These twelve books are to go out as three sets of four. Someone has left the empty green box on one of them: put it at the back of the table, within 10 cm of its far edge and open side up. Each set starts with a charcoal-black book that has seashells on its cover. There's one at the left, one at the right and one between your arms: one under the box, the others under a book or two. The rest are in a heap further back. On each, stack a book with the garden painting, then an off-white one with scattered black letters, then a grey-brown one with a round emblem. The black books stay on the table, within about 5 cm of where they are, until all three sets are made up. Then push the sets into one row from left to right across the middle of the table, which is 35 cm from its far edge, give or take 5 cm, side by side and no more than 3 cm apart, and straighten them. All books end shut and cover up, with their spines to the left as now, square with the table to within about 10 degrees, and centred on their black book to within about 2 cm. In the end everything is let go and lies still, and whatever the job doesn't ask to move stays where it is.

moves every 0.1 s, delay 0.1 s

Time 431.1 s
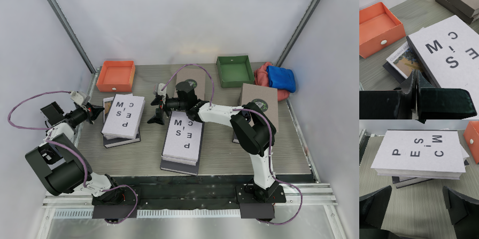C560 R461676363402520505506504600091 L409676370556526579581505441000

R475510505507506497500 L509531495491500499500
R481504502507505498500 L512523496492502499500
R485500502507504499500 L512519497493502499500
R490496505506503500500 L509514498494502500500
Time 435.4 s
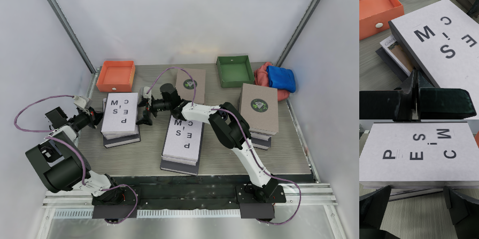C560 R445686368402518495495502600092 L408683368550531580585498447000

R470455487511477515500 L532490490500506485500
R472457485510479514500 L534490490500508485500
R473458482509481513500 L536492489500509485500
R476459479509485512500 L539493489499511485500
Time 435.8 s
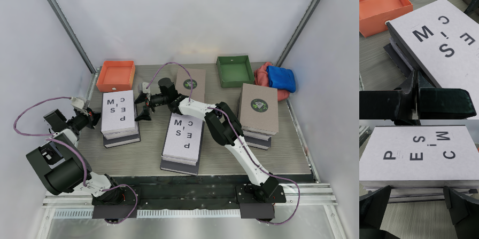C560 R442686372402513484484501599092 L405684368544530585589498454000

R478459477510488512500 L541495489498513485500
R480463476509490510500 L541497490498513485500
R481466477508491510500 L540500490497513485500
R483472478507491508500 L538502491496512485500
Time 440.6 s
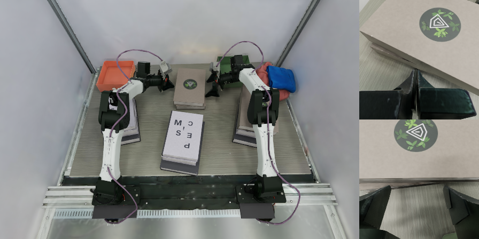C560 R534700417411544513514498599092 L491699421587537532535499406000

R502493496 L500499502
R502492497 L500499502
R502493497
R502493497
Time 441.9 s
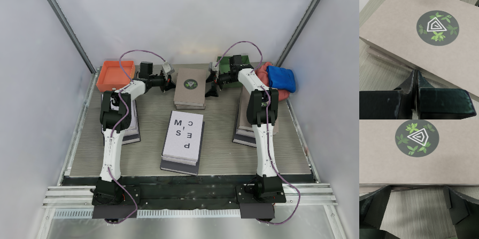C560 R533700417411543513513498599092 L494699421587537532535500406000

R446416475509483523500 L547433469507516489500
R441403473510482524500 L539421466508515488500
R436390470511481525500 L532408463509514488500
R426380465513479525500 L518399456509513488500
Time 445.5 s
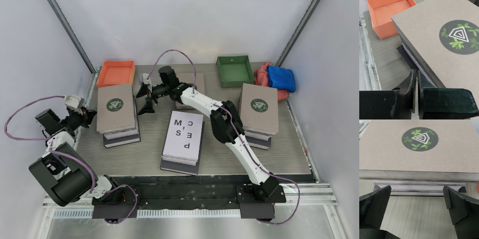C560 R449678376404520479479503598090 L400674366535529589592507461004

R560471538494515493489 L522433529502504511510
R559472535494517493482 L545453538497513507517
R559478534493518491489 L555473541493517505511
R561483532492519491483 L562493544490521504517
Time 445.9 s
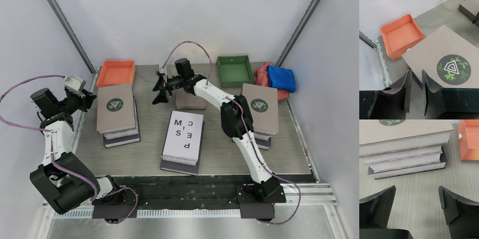C560 R466678389404526491494512599072 L408653376539527588587521455021

R562486533492519491490 L566504544488522503510
R564488530492520491484 L568508540489523504516
R563486528493520491490 L570508538491523504510
R563485525493519492484 L572511534492524504516
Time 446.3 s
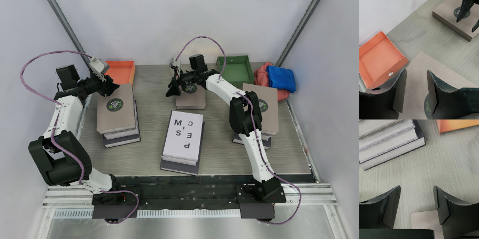C560 R484682401407536507515520597053 L431655392560536571571516432040

R563483524494519492490 L574515532493525503510
R564484523494519492484 L573523529493524503516
R565486522494520492490 L572528526493524503510
R566490520493520492484 L571533522494524502516
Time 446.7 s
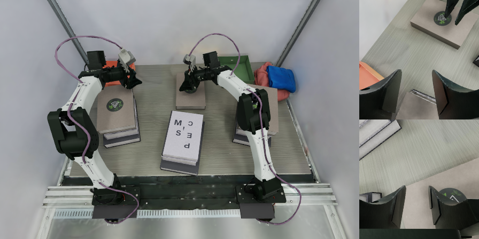C560 R502685410413545521535525590035 L454662404574543551551512415058

R566494519493520492490 L569535520495524501510
R567506518491520491483 L565540516495523500517
R567517517490520491490 L562544513496523499510
R562522514490518491488 L553546509497522497515
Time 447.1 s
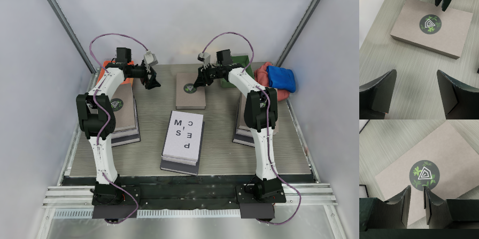C560 R521690417423554534555528579017 L474677414583547531531508405076

R557526513491517492494 L544546507498521495509
R543531509492513494494 L532541502498517495510
R531534507493509496500 L524535499499514495505
R514532501494503501496 L519526493499511496500
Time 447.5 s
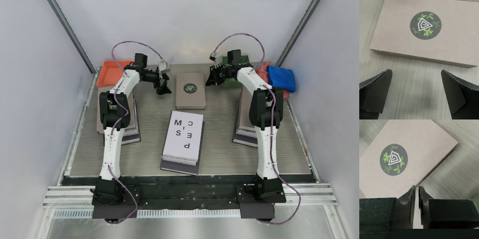C560 R537696422434562542569528567003 L486697419588546515515505401090

R501527500497498505500 L519518492501509497500
R498518499498497506500 L519512491500506498500
R499509500500497507500 L517511491499504500500
R500501500500497506500 L514506493499503500500
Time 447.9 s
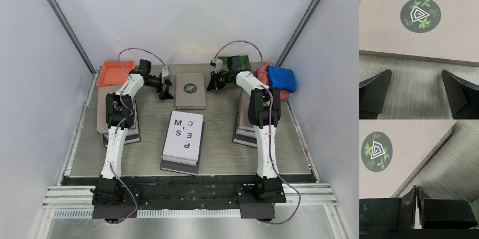C560 R538706422434564540570532564000 L489706418588546510510503401092

R501496500501498505500 L509505494
R498497497499498503500 L501503494498502499500
R494501493497498501500 L494500495497501498500
R494501492497498501500 L494498495497501498500
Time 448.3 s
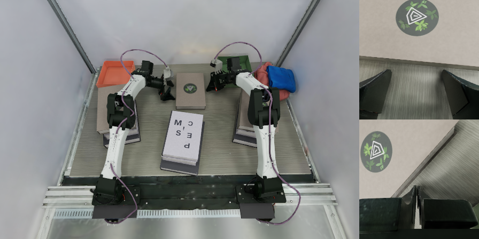C560 R537707422433562540569532565000 L491707417589546509508503400092

R496501493497498501500 L497498494497501498500
R498501494497499501500 L498498493497502498500
R498501494497499501500 L500498493497502498500
R498501494497499501500 L502498492497502498500
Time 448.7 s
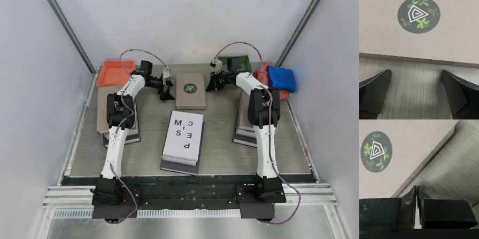C560 R537707422433562540569533565000 L490707418588546509509504400092

R498501494497498501500 L502498492497502498500
R498501494497498501500 L502498492497502498500
R498501494498498501500 L502498492497502498500
R498500495 L502497493497502498500
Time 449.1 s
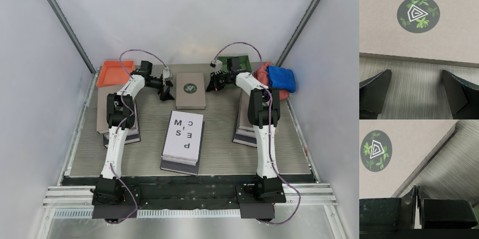C560 R537707421433563539569533564000 L490708417588546509509503400092

R498499496 L502497493497502498500
R497499496 L502497493497502498500
R497498496 L502497493497502498500
R497498496 L502497493497502498500
R498498496 L502497494497502498500
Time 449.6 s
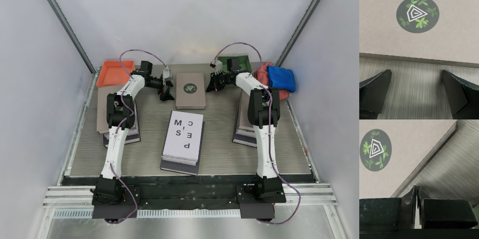C560 R538708421433563539569534564000 L490708417589545509508503400092

R498498496 L501497496
R497497497 L501497498
R498497497 L500496500
R498497497 L500495501
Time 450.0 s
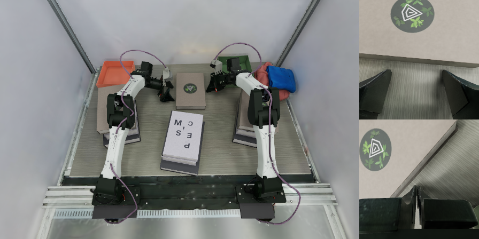C560 R538708421433563539569534564000 L490708415589545506507499400092

R497497497 L500495502
R498497497 L500495502
R497497497 L500495502
R497497497 L500495502
R497497497 L500495502
R498497497 L500495502
R494497496499497503500 L505497500500500499500
R490497496499496505500 L509499498498500499500
R481496493499494507500 L517496499501502497500
R473495490499492509500 L524494500503503496500
R463491487499489511500 L534482496506506494500
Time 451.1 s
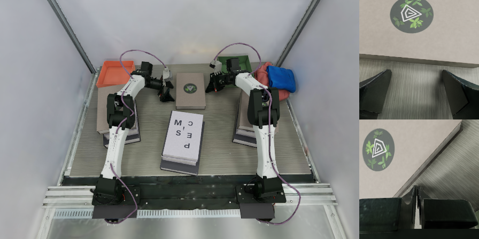C560 R536708420431562537567536565000 L491708415590544506507499400092

R456485486499487513500 L543471491508508492500
R453478486500486515500 L547463485508510490500
R443468484501482518500 L556453480510513487500
R442450480504481520500 L553443478511515487500
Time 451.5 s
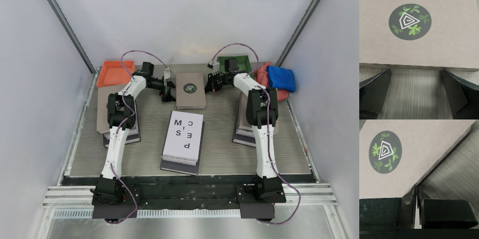C560 R533708420429560535565537567000 L493708415591542505506500400092

R442432475507480522500 L550433477512516485500
R444416471510479524500 L544419475512516484500
R445401469514478526500 L539406472511516483500
R446383461516476528500 L536389465511516482500
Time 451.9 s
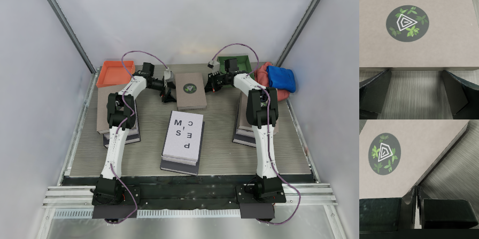C560 R533707420428559536564538567000 L493707413591541504505499400092

R447369457519475529500 L533377461512516481500
R445361447521473529500 L529370452511516481500
R445360438522472528500 L526371445510515481500
R446369426521472526500 L524383435508515483500
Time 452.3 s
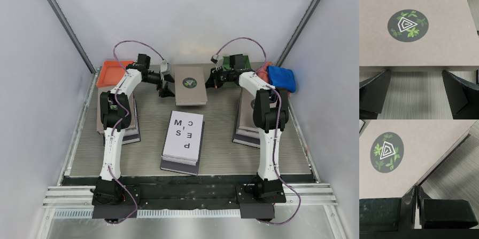C560 R531689414422548539559537572000 L492686408593538503503501400092

R447378418520472523500 L522396428506515484500
R451395410520474520500 L523416419506516487500
R454407406520476517500 L524433413505517488500
R459422401520478515500 L522451408504517490500
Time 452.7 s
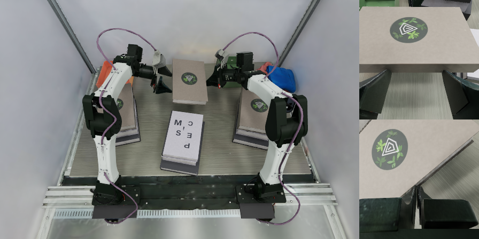C560 R529669398416538540552534578000 L490663394594533501500505400092

R463430402520480514500 L521461408504517491500
R467437403520481513500 L521470409506517491500
R469442405520483513500 L519475410506516492500
R471447408520484513500 L518480412507516491500
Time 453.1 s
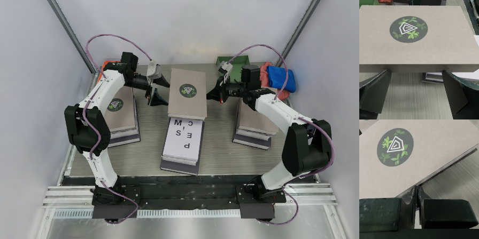C560 R526662373414533538548531582000 L487657371594534495494502400092

R473452411520485513500 L516483414507516491500
R474459416520485513500 L516491419507516491500
R474466421520486513500 L515498424507516490500
R474477437519486512500 L516508440507515490500
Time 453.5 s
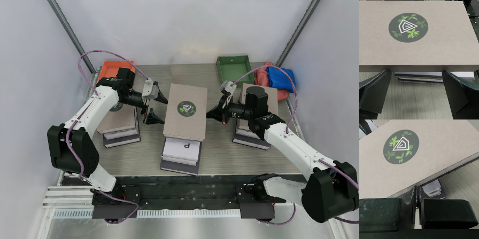C560 R525661348412529538545526585000 L485658349593535489487504401092

R474485452517486511500 L517516454507514490500
R475488474515486509500 L518517473505511491500
R476490488514487507500 L518517484503509492500
R478479496515488508500 L518504490503508492500
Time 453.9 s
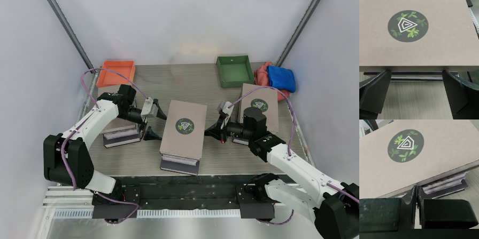C560 R523669334411529535542525587000 L483668337592537484482501402092

R480472500516489509500 L518497491502508492500
R481470499516490510500 L518497493504507491500
R482472499516490510500 L518499495506507492500
R484478498514491509500 L515503496505506494500
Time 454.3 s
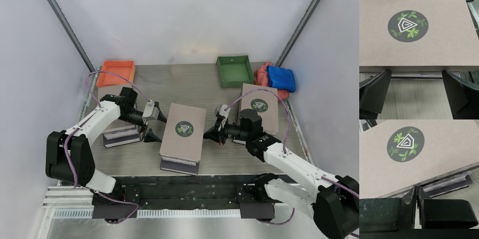C560 R522675334411533533542526587000 L483673337591539483482499402092

R486483498512491508500 L512507497505505496500
R494490493506491507500 L503508498503502499500
R502498488499491505500 L493509498501499503500
R517491487497492507500 L482496500499493506500
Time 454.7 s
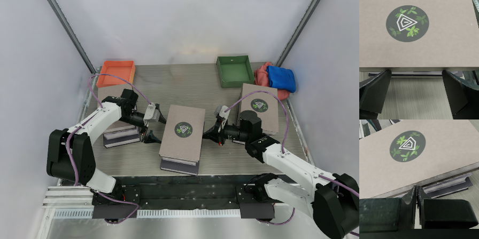C560 R521676334410530532540525588000 L482676337590541483482500402092

R531484488496494508500 L470488502497486511500
R546463502503504508500 L471471499497478517500
R551444510511511508500 L476455495496472522500
R556440518516517506500 L493446488496466522500
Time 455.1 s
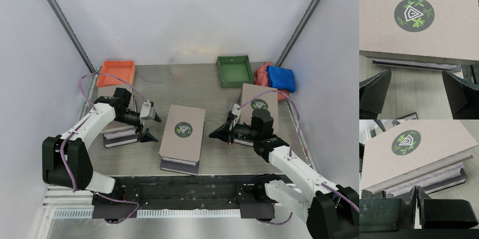C560 R532671334409525534541530586000 L476672338588547493493499400092

R560440524519521504500 L505445485495461521500
R565461526516523502500 L514460476492459517500
R568480525513523500500 L517469477492456513500
R570489523511522499500 L517478479494456508500
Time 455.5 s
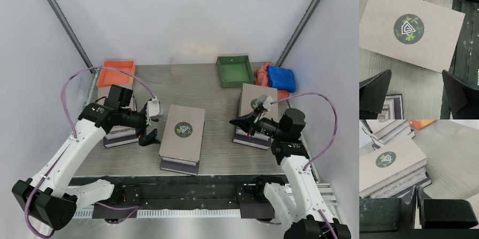C560 R553657343422513561562518576000 L481656328577562511515498401092

R570494520510522498500 L517481481496456504500
R569496514509521497500 L515484483500457502500
R569497511508520496500 L514486483502457500500
R569495506508520495500 L516491483505458499500
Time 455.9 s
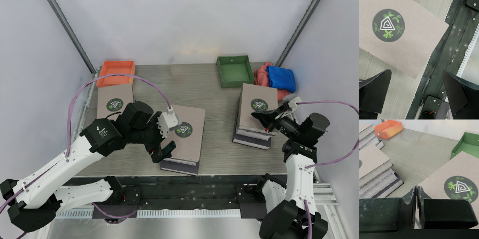C560 R576655349442508581581513557000 L488655313565573523539495408092

R570495502508521494500 L517495484507458498500
R571498498508521492500 L515505483510458496500
R571502496508522490500 L513513482512457495500
R568519495505523490500 L513523482516455490500
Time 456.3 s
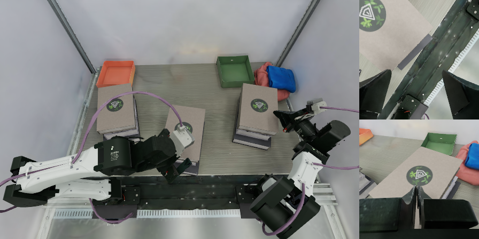C560 R599656350464506593593510535000 L495657299554575538558499418092

R564534495502524489500 L514532483518454486500
R545554500498518490500 L513549493521453482500
R531567506494513491500 L515557500523453477500
R517571511491506493500 L512560510523457474500
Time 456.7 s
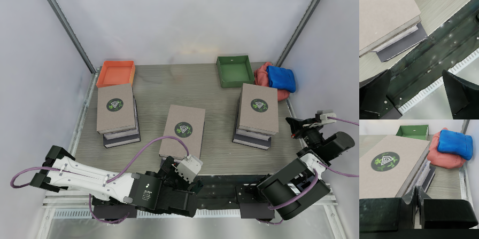C560 R615670349483509598598510516000 L501673286539570560580508440092

R510568514489501494500 L513556515522461470500
R512548519493498492500 L513544521520470471500
R516532521497497490500 L517534523517477472500
R514522516500498490500 L516522525515487478500
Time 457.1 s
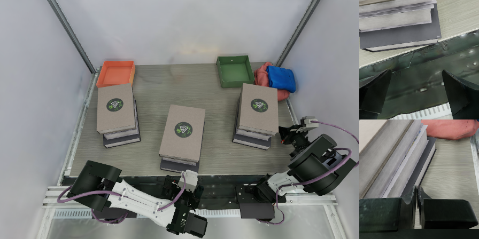C560 R615695352482523596597518514000 L502697287519556580596507473092

R510518511502499490500 L514515525514494484500
R505514506502500493500 L509506526513497489500
R503512504501500495500 L507499524513499492500
R503505502502500495500 L506493518512501494500
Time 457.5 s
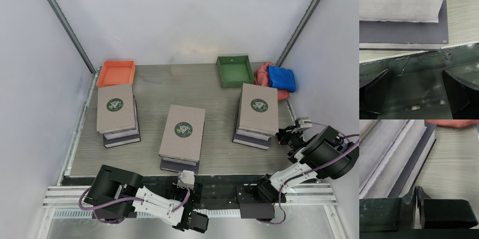C560 R616703354481526595597517515000 L504706291516552584598498482092

R504499503502500495500 L504489515512502495500
R503499501501500497500 L499490512511502499500
R501501499499501500500 L495491511510501501500
L494490511510501501500
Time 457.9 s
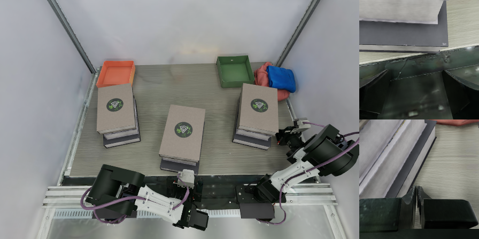C560 R616704354481526595597516515000 L505708292517551584598496482092

L494490511510501501500
L495490511510501501500
L494490511510501501500
L495490511510501501500
L495490511510501501500
L495490511510501501500
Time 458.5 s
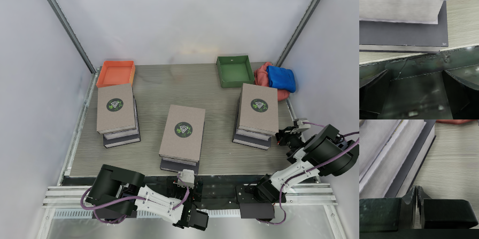C560 R616705354482527594597517514000 L505708292517551584598496482092

L495490511510501501500
R500498501 L495490511510501501500
R501498501 L495490511510501501500
R500498501 L496490510509501501500
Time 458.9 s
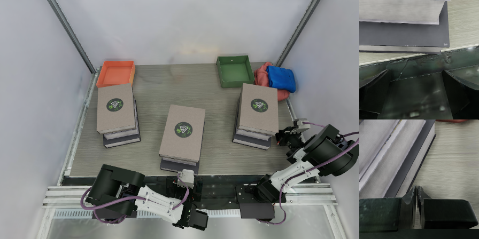C560 R616705354482528594597518514000 L504708293517550585598497482092

R500497501 L499491508507501500500
R501497501 L501492505505500499500
R500497501 L502494504504500498500
R500497501 L502494503504500498500
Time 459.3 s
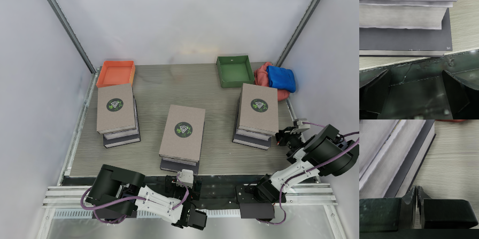C560 R616705354482528594597518514000 L503707294517547587598499481092

R501497501 L503494503503500498500
R501497501 L503495503503500498500
R501497501 L503495502503500498500
R501497501 L503495502503500498500
R501497501 L503495502503500498500
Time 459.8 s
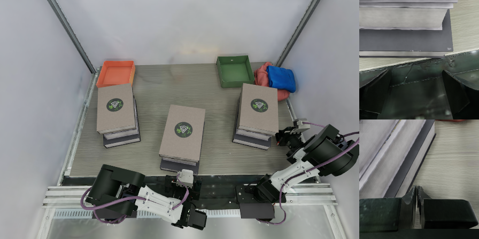C560 R616705354482528594597518514000 L503706294516546587598500481092

R501497501 L504495502503500497500
R501497501 L504495502502500497500
R500498501 L504496501502500497500
L504497501
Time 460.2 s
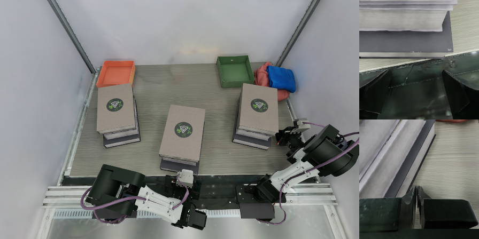C560 R616705354482528594598517514000 L502706295517546587598500481092

L504497501
L504497501
L504497501
L504497501
L503497501
L504497501
L503498500
L503498500
L503498500
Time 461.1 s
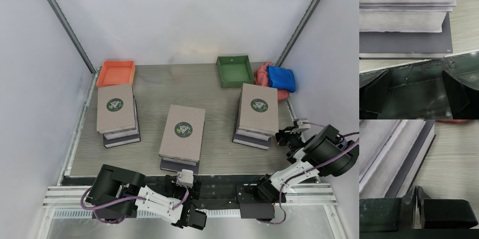C560 R616705354482528594598517514000 L503706295517545588598500481092

L503498500
L503498500
L503498500
L503498500
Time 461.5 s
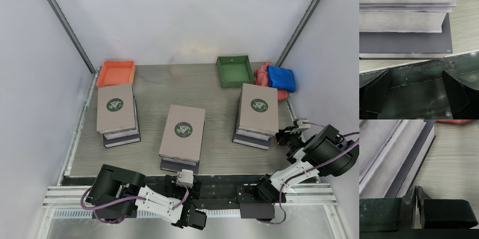C560 R616705354482527594598517514000 L503706295517545588598500481092

L503499500
L503499500
L502499499
L502500499
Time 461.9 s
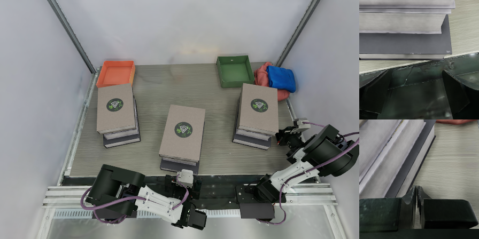C560 R616705354482527594598517514000 L503705295517544588598500481092

L506498503501501497500
L510496507503501496500
L511493513504501495500
L509490519504500495500
L506488520505500497500
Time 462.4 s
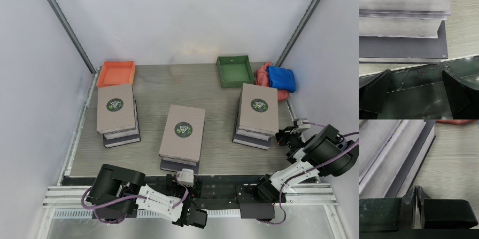C560 R616705354482527594598517514000 L505705296518542589598497481092

L505484518506500497500
L506483517506500497500
L506483521506498496500
L506483528507496496500
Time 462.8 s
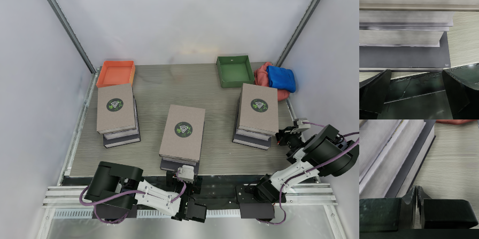C560 R616705354482527594598517514000 L505704301518539590598498481092

L506483533507495496500
L505485534506495497500
L504486534505495497500
L505487532504495497500
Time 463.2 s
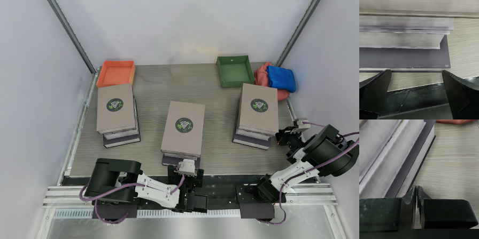C560 R616705354482527594598517514000 L506703307516538591599496484092

L504489531503496497500
L504490531503496498500
L504490531503496498500
L504494531502496499500
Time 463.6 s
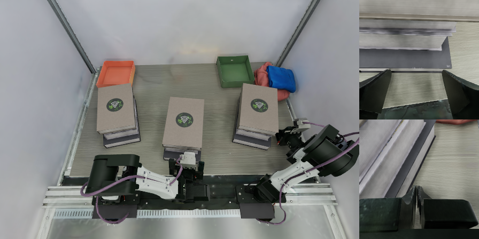C560 R616705354482527594598517514000 L507703315513537592599496488092

L503498531502496500500
L503499530502496500500
L503499530501496499500
L503499530501496499500
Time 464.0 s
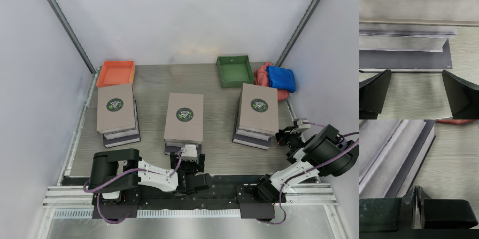C560 R616705354482527594598517514000 L508702322509536593600497491092

L503498530501496499500
L504498531501496498500
L506497531501496498500
L510493533501497496500
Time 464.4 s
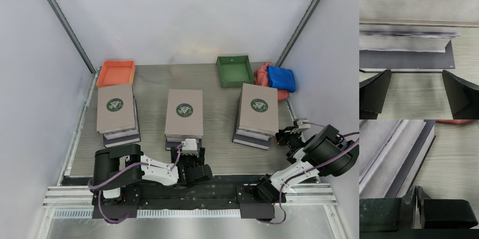C560 R616705354482527594598517514000 L508703329506536593600497495092

L514489535501497495500
L516486535501497494500
L517486536501497493500
L516487534502497493500
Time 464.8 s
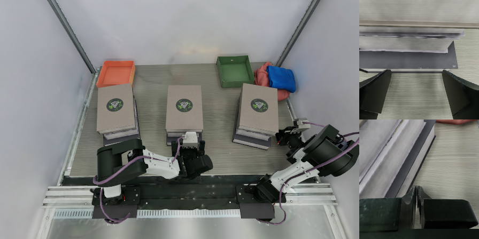C560 R616705354482527594598517514000 L508702336502536593600498499092

L515488534502498493500
L515488534502498493500
L514489535502498492500
L513488536502498492500
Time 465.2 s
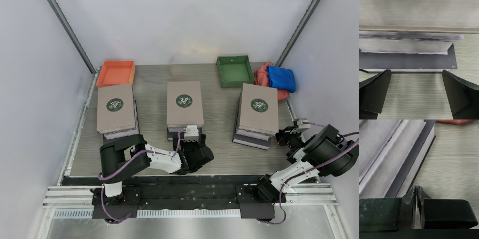C560 R616705354482527594598517514000 L509702343499536593600498502092

L513488536502498492500
L512488535502498493500
L512487534502498493500
L511488530502499493500
